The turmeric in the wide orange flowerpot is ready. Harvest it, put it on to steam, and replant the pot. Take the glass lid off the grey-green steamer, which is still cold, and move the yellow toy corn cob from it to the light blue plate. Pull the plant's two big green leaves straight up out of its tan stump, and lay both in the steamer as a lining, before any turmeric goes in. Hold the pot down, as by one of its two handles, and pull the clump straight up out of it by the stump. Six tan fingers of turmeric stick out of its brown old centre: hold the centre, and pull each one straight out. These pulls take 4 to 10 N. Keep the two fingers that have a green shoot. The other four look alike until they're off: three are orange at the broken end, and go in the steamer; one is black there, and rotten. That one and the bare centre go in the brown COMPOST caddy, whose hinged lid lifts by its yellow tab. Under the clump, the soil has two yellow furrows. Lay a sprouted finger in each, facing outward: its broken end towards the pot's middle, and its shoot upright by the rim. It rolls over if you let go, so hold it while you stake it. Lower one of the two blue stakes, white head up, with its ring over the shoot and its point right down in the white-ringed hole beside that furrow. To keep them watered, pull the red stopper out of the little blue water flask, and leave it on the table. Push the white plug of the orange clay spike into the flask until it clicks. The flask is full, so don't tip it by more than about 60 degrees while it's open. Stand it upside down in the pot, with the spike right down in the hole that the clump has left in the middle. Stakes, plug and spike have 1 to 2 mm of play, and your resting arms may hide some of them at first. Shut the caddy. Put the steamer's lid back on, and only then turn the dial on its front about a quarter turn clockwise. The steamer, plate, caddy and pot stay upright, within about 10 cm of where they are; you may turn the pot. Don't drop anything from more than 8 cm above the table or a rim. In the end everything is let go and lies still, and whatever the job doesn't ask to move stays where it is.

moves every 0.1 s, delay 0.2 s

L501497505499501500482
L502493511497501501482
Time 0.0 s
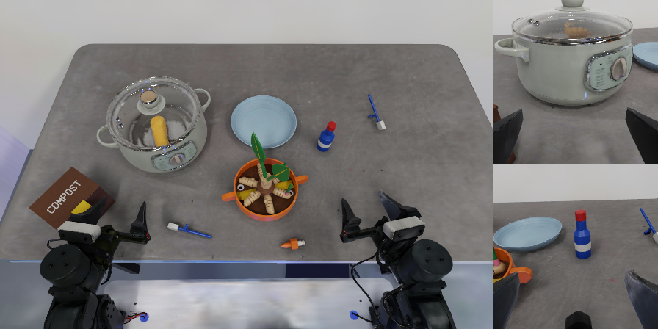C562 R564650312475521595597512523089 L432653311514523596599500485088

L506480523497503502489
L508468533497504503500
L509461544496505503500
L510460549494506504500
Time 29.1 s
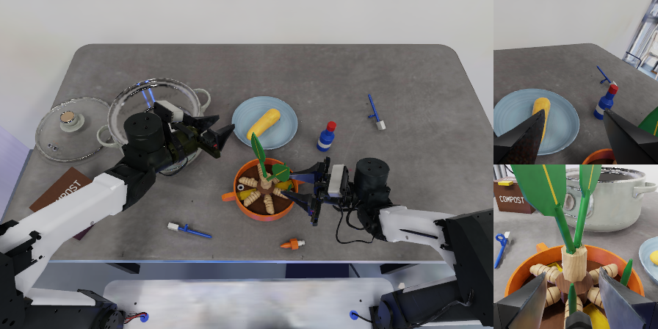C562 R522656322407523529531504595043 L490630347574522564568471432051

L512513474503500493500
L511514474503500493500
L507507484502500495500
L506505487503500495500
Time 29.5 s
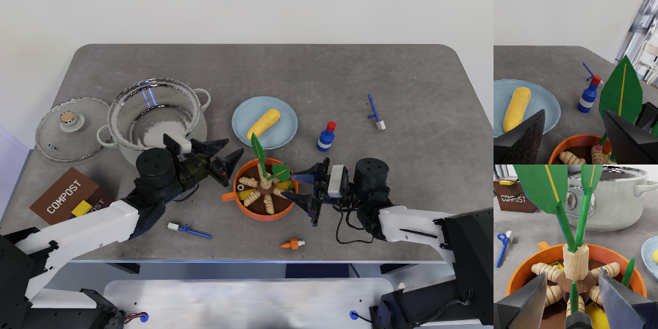C562 R521656321407523528530505595043 L495638335576514564564468430051

L506507485502499495500
L507511482501500496500
L504503490502500497500
L503502493502500497500
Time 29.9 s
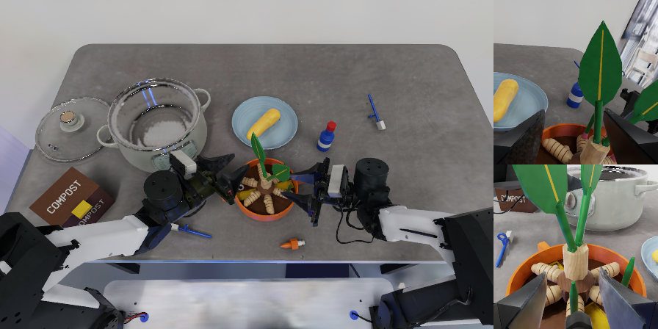C562 R522656321407523528530505595043 L498643329577509563562466430051

L503504492
L503505490501500498500
L502503492
L502503493
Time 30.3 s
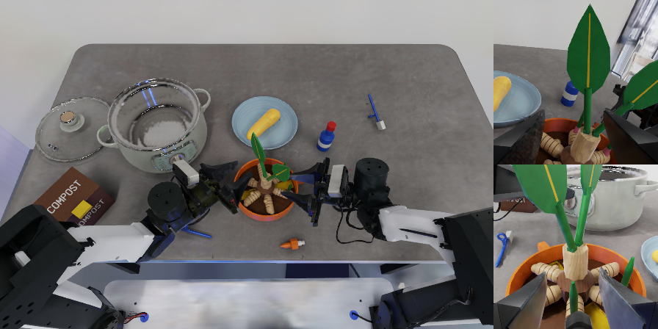C562 R522656321407523528530505595043 L500645326577506563561465429051

L502503494500500498500
L502504494
L502503493
L501501495
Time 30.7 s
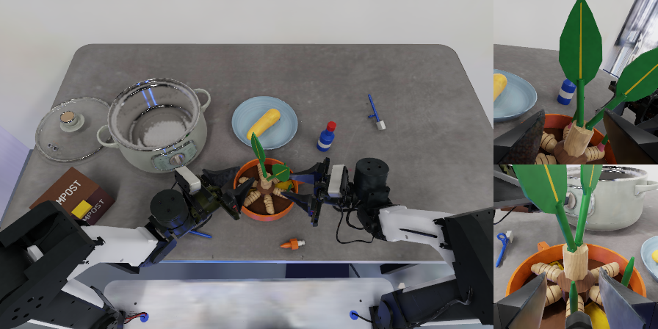C562 R522656321407523528530505595043 L501646323577504563560464429051

L500501498
hold
hold
hold
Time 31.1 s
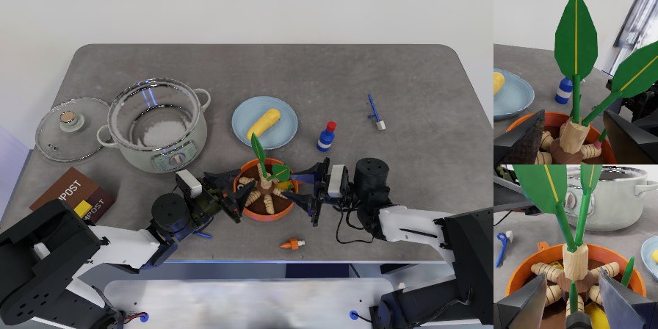C562 R522656321407523528530505595043 L501647322577503563560464429051

hold
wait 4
R496501501 L503499502501500499475
R493502502 L506499504501500499475
R486503506502501500500 L512500509500500500485
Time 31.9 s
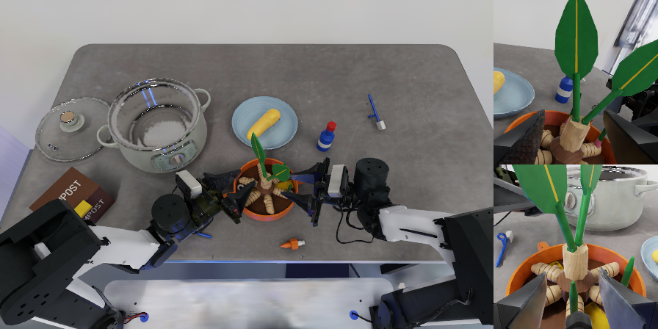C562 R522656321407523528530505595043 L501647322577504563560464429051

R483503509 L515500512
R486501508 L512502509
R489500507 L510504507
R490501506501501500500 L509503507500500500500
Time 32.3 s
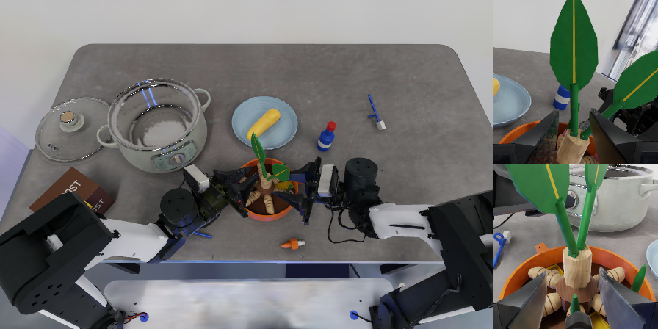C562 R517658323407523528529504595043 L505646325577502563560464428027

R490501505 L509503507
R492501504 L507502506
R492501504501501500500 L507501505
R492501504 L506501505
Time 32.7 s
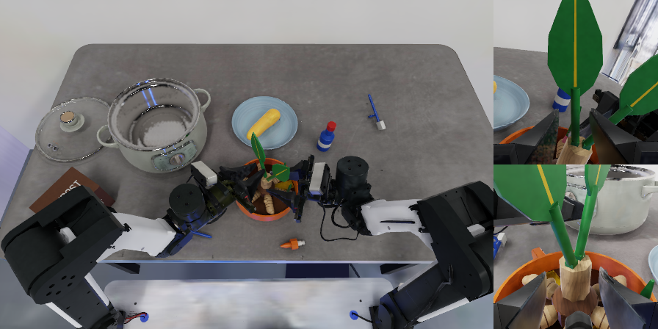C562 R513659324407523528530503595043 L508647328577502563560464428027

R492500504 L507501505
R494500504 L506503504
R497500503 L503504502
L501504501
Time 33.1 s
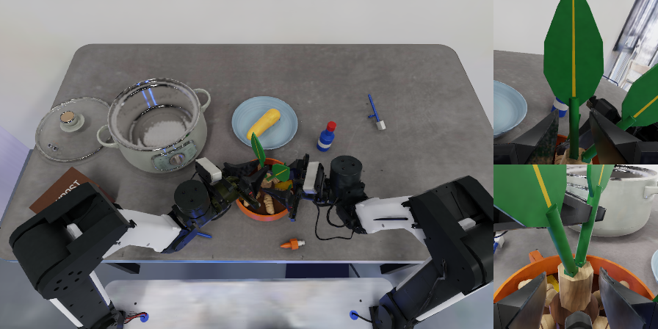C562 R510659326407523528530502596043 L511646330577501563560464428027

L501503501
L501503501
L500502501
L500502501
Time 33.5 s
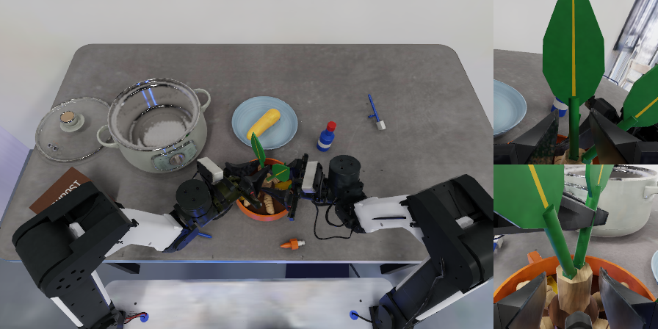C562 R510659326407523529530502595043 L512646330577501563560464428027

hold
hold
hold
R500500500501500499460 L500500500500501500473
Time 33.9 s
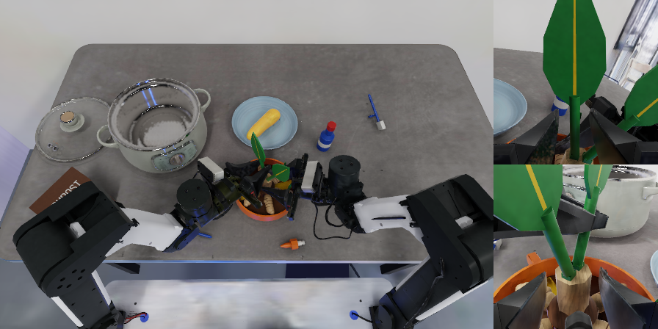C562 R510659326407523529530502595043 L512647330577502563560464428027

R500500500501500499460 L500500500500501500473
R500500499500500500473 L500500499500501500486
R500500499500500500474 L500501500500500500493
R500500499500500500474 L500501500500500500493
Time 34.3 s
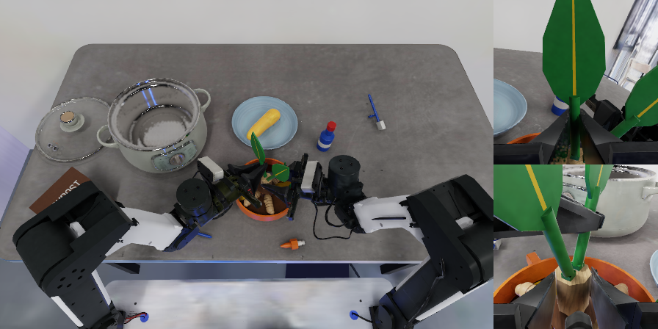C562 R510659326407523529531502595027 L512647330578502563559464428007

R500500500501500500474 L500500500500500500493
L500498500
L500496500
R500501500 L500490500
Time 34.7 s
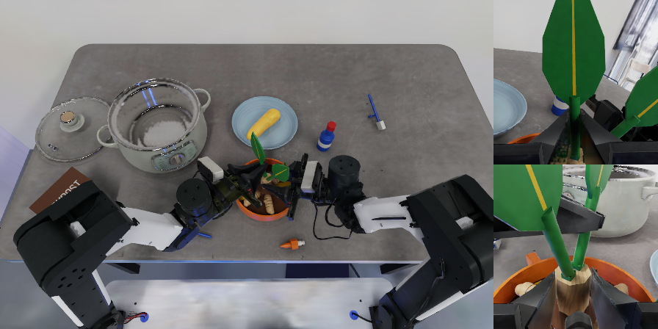C562 R510659326407523529531502595027 L512647330578502563559464428007

L500485500
L500479500
R501502501 L500475500502500498493
R502502502 L501471501504500497493
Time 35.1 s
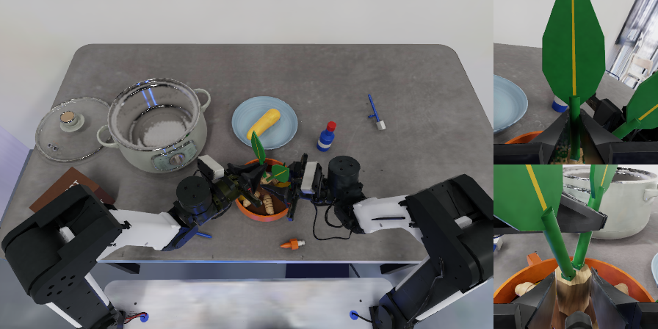C562 R509659326407523529529501596027 L511647330578506563560464429007

R503503503 L501472502505500495493
R503503503 L501469502506499493493
R503503503 L501466502507499493493
R503503504 L501463502507500492493
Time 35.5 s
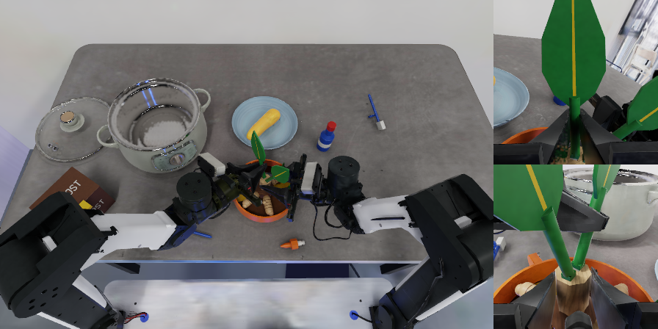C562 R509659325406522527528501596027 L511646329577512562562464430008

R503504504499502499490 L501461503508500492493
R503504504498503499490 L502460503508500491493
R503504504498503499490 L502457503509500490493
R503503504499503499490 L502458503509500490493
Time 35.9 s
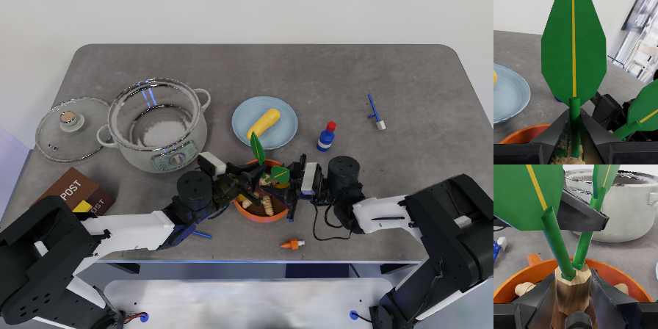C562 R509658325406521527528500596027 L511646329577515562563464431008

R503503504499503499490 L502459503509500489493
R503504504499503498490 L502459503510500489493
R503504504498503498490 L502459503510500489493
R503504504498503499490 L502459503510500489493
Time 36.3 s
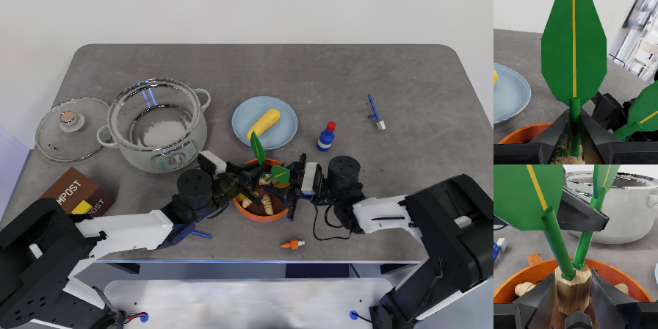C562 R509658325406521527528500596027 L511646329577516562563464431008

R503504504499503499490 L502459503510500489493
L501484501504500495493
R498500497 L500515499496500504493
R497500497 L500514499497500504493
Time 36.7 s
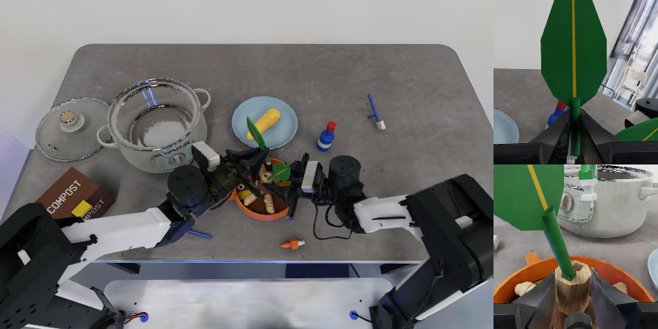C562 R510659327408523530531501595027 L512631330578498563558465427007

R498500497 L500508500
R498500497 L500504500
R498500497
R498500497
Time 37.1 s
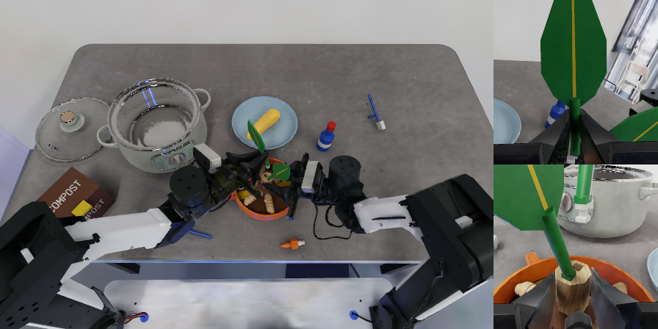C562 R510659327408523530532501595027 L512634330578502563559464428007

R498500497
R498500498
R498499498
R498499498
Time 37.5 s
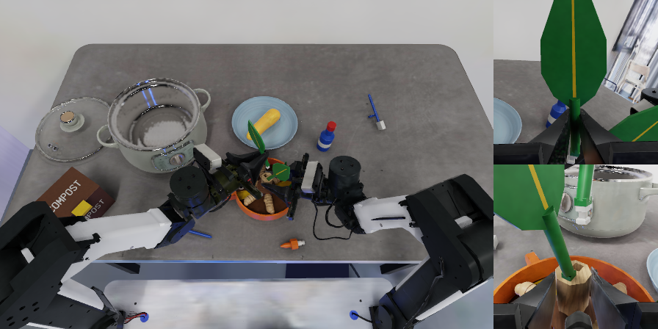C562 R510659327408523531532501595027 L512634330578502563559465428008

R498499498
R498499498 L497500502498499501493
R498499498 L493500504497499502493
R499499498 L484499508494497505493
R499499498 L478499511492497507493
R499499498 L473500513489496510493
R499499498 L469503515487496512493
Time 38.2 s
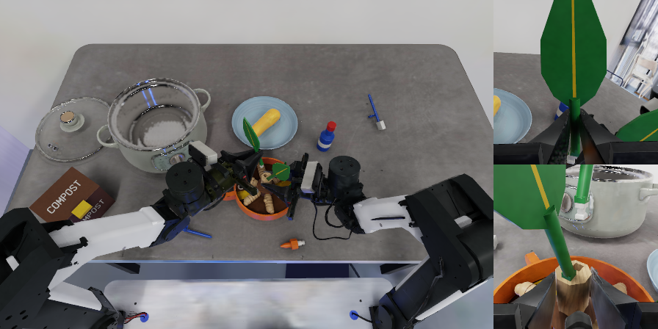C562 R510659327408523531532500595027 L509635332576507565563464431008

R499499498 L467504515486495513493
R499499498 L466505514485495513493
L466505513485496513493
L466504513486496512493
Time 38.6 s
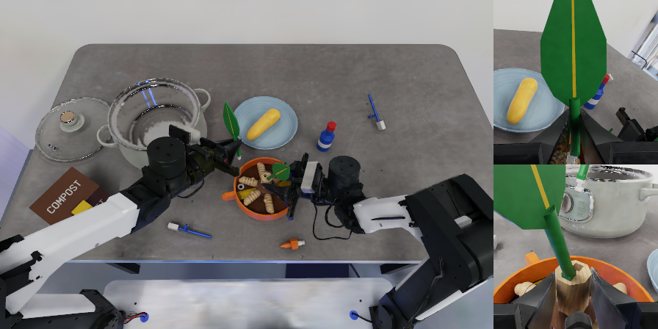C562 R510659327408523531532500595027 L497634338569527567572464441008

L466503513486496512493
L466502513486496513493
L466503513486496513493
L466505512486496513493
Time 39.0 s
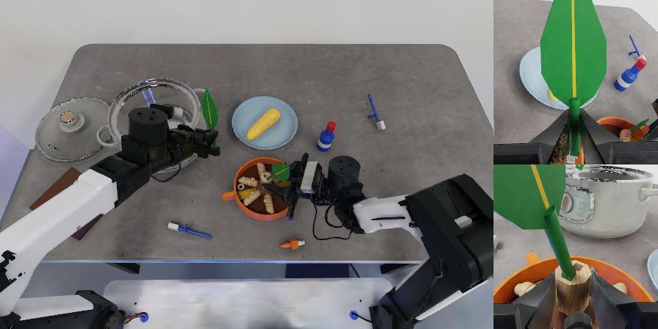C562 R510659327408523531531500595027 L483635344558549565581466453008

L466504512486495512493
L465503513486495512493
L464502513486495513493
L464503513486495514493
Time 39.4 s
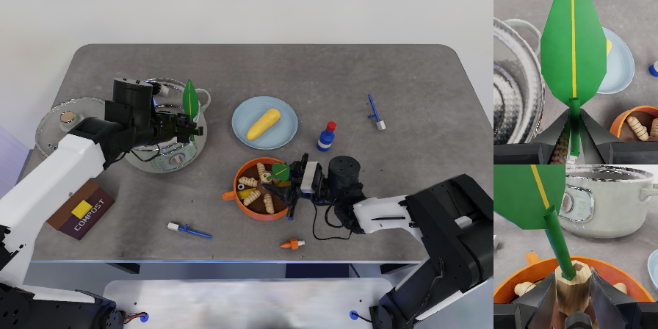C562 R510659327408523531531500595027 L469636350543570557590473465008

L464503512486495513493
L464504512486495513493
L466508510487495512493
L467513509487495512493
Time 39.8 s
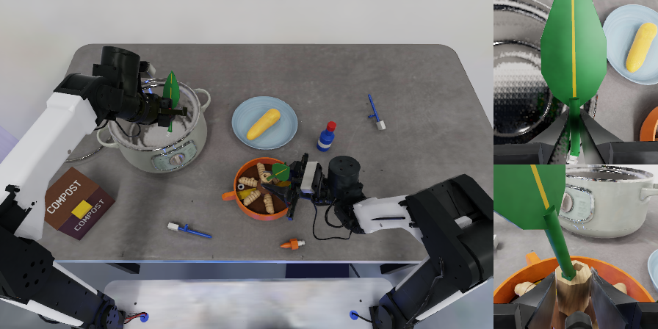C562 R510659326408523530531500595027 L455636357527585546595482475008

L470518509488495511493
L471522509489496510493
L476526508491496508493
L480528507493497507493
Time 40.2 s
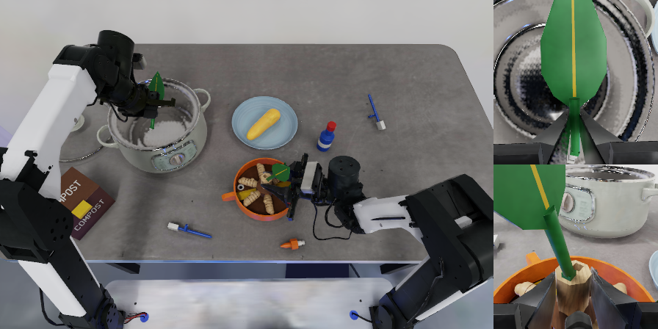C562 R510659326407523530531500595027 L444642361512594533598493483008

L487527505495498505493
L492524504498499503493
L495521503
L497511504
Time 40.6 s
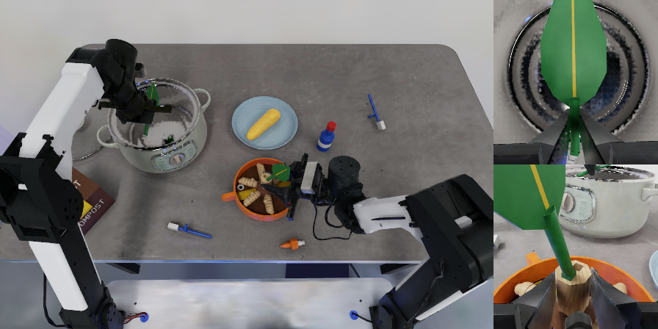C562 R510659326407523530531500595027 L437652363504597524599499486008

L498508504
L498509503
L498511501
L498509502
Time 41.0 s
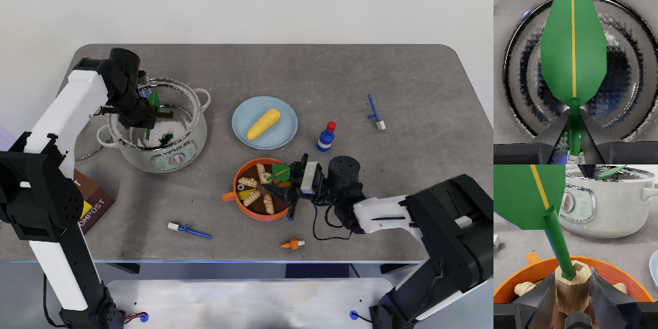C562 R510659326407523530531500595027 L437657363503597524599500486008

L499507502
L499506502
L499507502
L499506502
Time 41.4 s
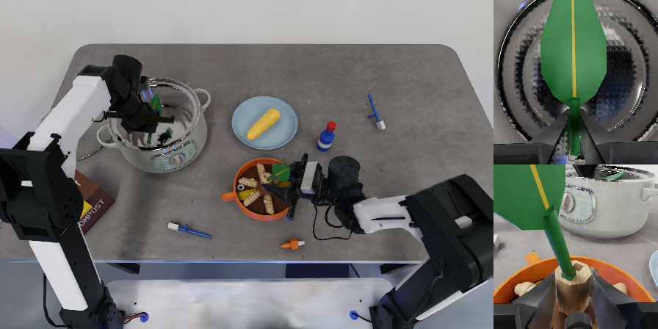C562 R510659326407523530531500595027 L437661363503597523599500486008

L499503502
L499501502
L499500502
L498500501
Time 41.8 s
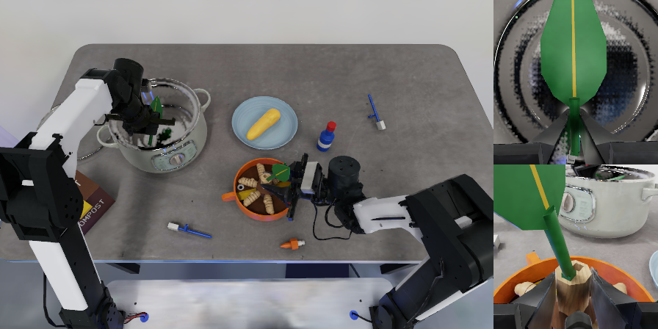C562 R510659326407523530531500595027 L437663363503597524599500486008

L498500501
hold
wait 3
L500500501499499500519
L500500501499499500519
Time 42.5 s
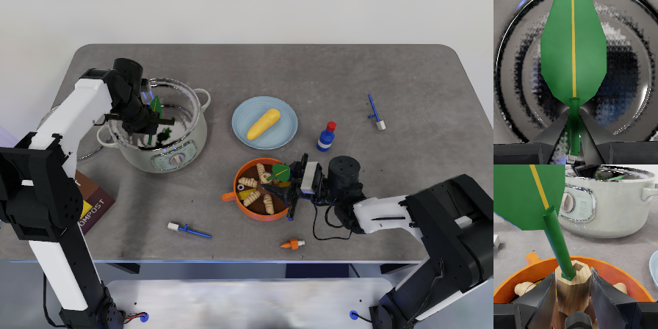C562 R510659326407523530531500595027 L436663363503597524599500487008

L500500499499500500514
hold
hold
hold
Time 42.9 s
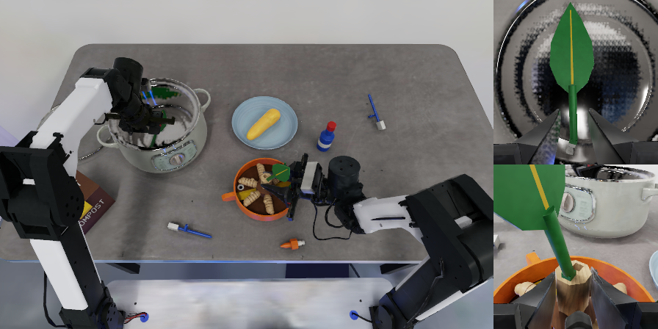C562 R510659326407523530531500595027 L436663364503597524599500487024

hold
L501495500
L500490500
L501480500
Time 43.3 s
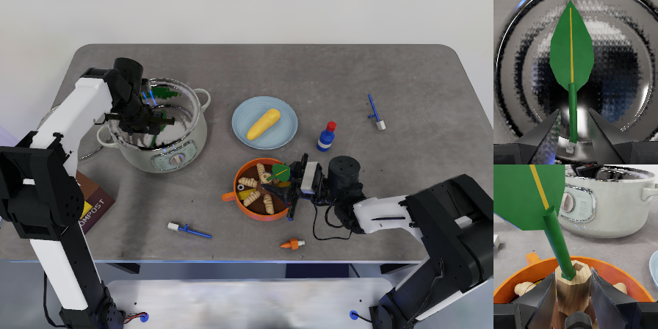C562 R510659326407523530531500595027 L436663363503597523599500487024

L501473499
L505469495503502499500
L510470491504504498500
L518474487508508496500
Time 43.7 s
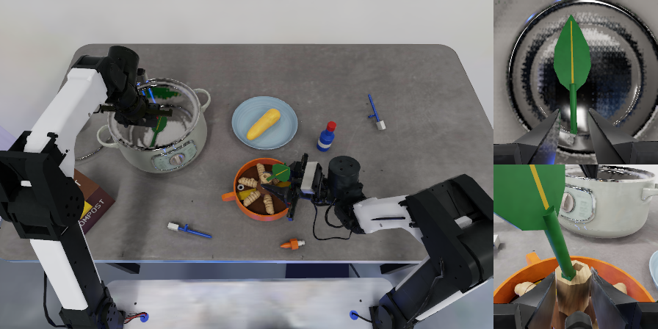C562 R510659326407523530531500595027 L436655364503597524599500487024

L524481485511511495500
L529485484514514493500
L532486486516515492500
L533486486517515492500
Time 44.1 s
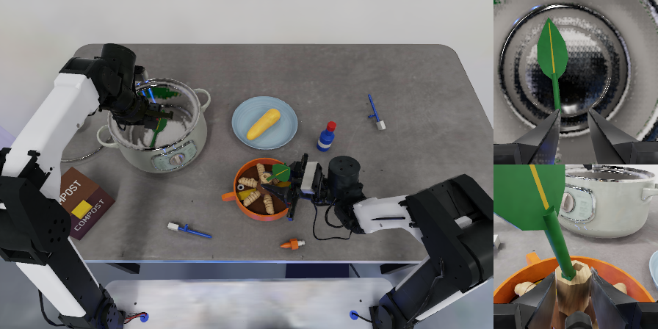C562 R510659326407523530531500595027 L441648359508595531598499480024

L533487486517515492500
L532489486517515492500
L532491485517515492500
L533493485518515492500
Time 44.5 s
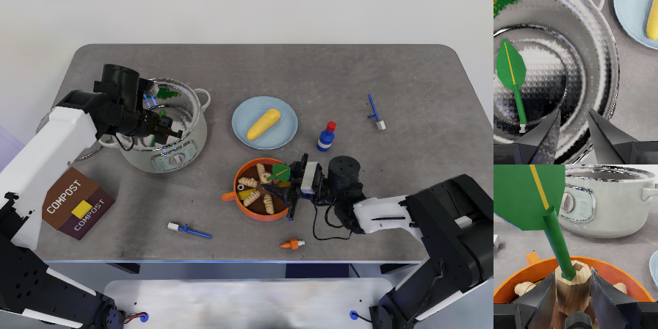C562 R510659326407523530531500595027 L453644351525585547591496460024

L533494485518515492500
L533495485518514492500
L533495484518514492500
L533495484518515491500
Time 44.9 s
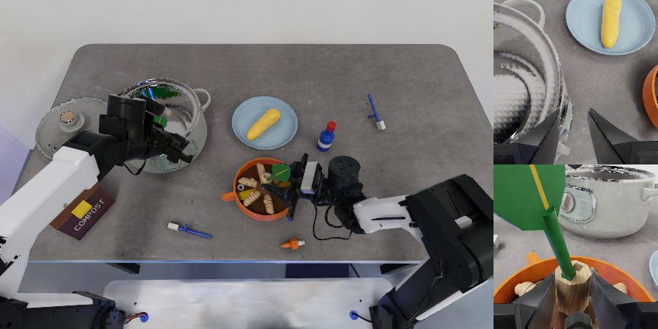C562 R510659326407523530531500595027 L464644343541572556582498443024

L532494484518515491500
L532494483518515491500
L533493482518515491500
L533493482518515491500
